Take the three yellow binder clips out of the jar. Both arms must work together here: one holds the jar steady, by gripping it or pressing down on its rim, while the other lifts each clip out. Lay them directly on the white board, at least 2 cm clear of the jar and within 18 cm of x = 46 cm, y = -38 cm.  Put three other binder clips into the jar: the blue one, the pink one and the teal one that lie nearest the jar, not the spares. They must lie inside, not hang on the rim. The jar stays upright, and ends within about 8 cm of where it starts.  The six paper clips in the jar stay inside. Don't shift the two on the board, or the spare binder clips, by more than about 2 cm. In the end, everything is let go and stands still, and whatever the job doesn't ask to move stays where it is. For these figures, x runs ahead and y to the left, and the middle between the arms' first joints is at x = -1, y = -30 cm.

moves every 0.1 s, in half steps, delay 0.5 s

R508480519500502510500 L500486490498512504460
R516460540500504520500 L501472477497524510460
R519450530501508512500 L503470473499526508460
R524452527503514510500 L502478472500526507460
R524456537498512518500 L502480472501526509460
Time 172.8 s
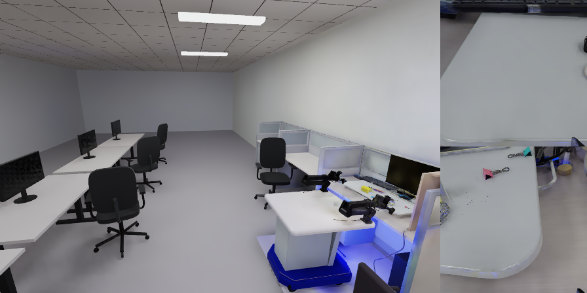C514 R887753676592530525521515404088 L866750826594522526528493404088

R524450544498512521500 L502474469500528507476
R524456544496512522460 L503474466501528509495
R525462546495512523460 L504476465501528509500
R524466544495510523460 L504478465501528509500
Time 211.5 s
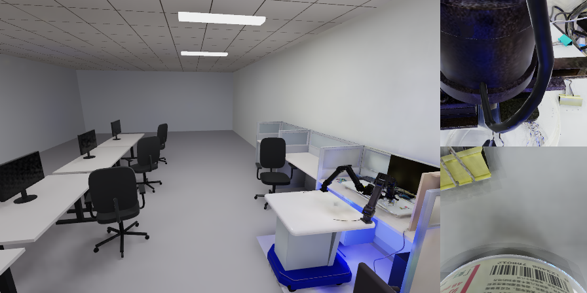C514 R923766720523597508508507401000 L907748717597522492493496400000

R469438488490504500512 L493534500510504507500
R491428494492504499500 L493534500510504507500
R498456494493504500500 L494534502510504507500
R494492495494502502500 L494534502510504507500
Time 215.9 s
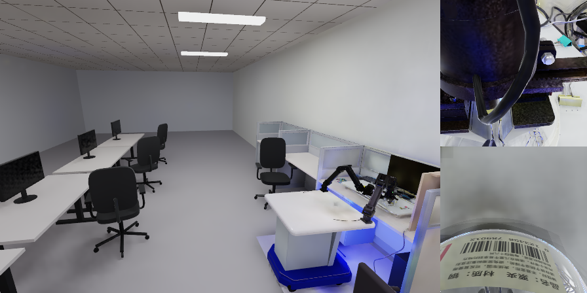C514 R919766718510600499500499400012 L907748717597521492493496400000

R500506503 L494534502510504507500
R501506504 L493534500510504507500
R500506503 L494534502510504507500
R501506502 L494534502510502507500
R500506503 L494534502510504507500
R501506504 L494534502510504507500
R501506504 L494534502510504507500
R500506503 L494534502510504507500
R497490502 L493534500510504507500
R495472504 L493534500510504507500
R482448503 L494534502510504507500
R471428504 L494534502510502507500
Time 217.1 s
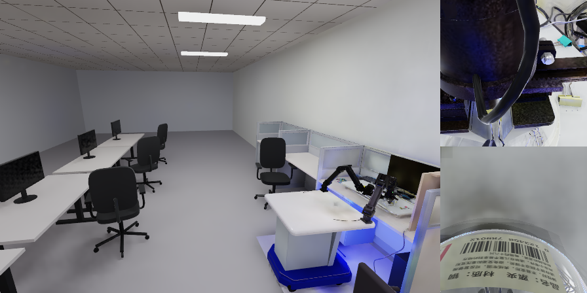C514 R919766718509600499500499400013 L907748717597521492493496400000

R471416504 L494534502511504509500
R478410501 L494534502511502509500
R485426496 L494534502510504507500
R501430492500500497500 L494534502510504507500
R517426490502500496500 L494534502510504507500
R515446489 L494534502510504507500
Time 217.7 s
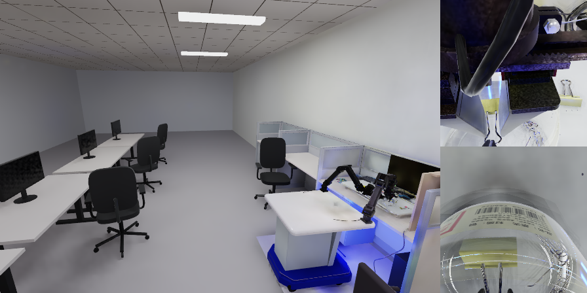C514 R916756719509600499500499400013 L907748717597522492493496400000

R530474481502498496500 L493534500510504507500
R552486480504498492500 L493534500510504507500
R556486485505498489500 L494534502510504507500
R557490484506498488500 L494534502510504507500
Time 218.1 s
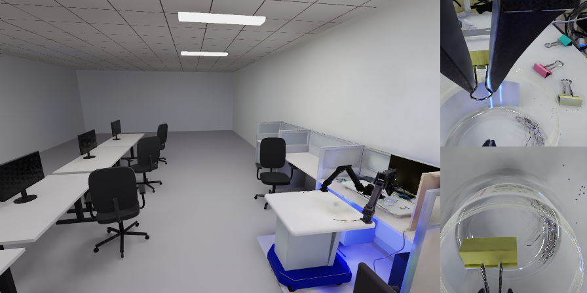C514 R918742720512599501500501400013 L907748717597522492493496400000

R563496484507498485500 L494534502510504507500
R556496489507496485500 L494534502510504507500
R547518491504498492500 L498512501510504507500
R543538494 L502488499510504507500
